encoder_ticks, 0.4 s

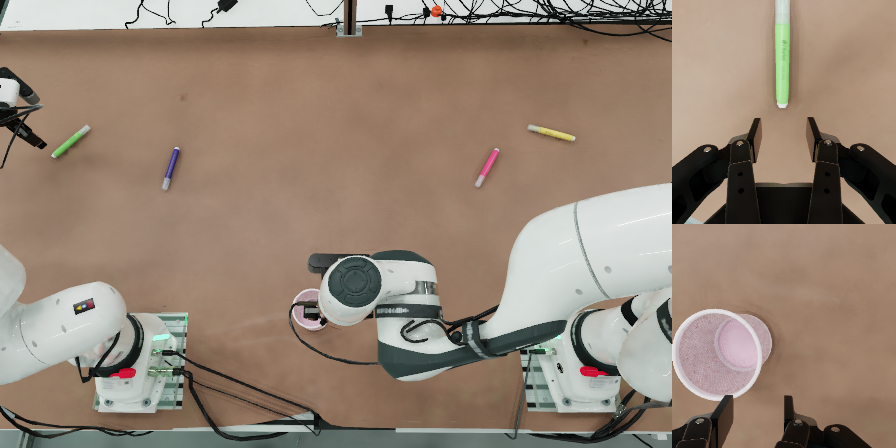R joints 45 14 40 -126 -11 142 92, 46 46 161, -1 10 -99, -1 -99 -10, 40. L joints 25 29 9 -108 -4 137 74, 532 866 90, -1 1 -100, -64 -77 1, 45. Camera -48 31 1044, 33 1 -95, 0 -100 -1
2562,2202,2502,614,1919,3659,3096,40,2335,2380,2146,814,2001,3603,2887,45

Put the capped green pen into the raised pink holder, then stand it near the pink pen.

2575,2211,2492,628,1905,3654,3113,40,2341,2388,2142,826,1987,3603,2904,45
